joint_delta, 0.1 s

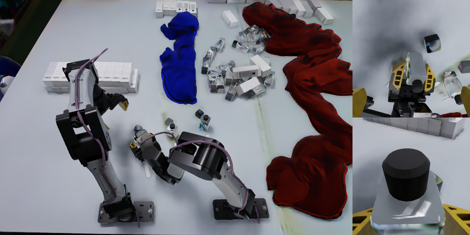R joints 62 126 43 64 27 8, 284 177 32, 79 54 -29, 57 -82 2, 54. L joints 16 113 101 -90 15 -35, 326 259 152, -12 -29 -95, 79 -60 9, 93. Camera -109 31 867, 52 -1 -86, -2 -100 0

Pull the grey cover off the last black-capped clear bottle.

R500499500504499500501 L500500500500500500501
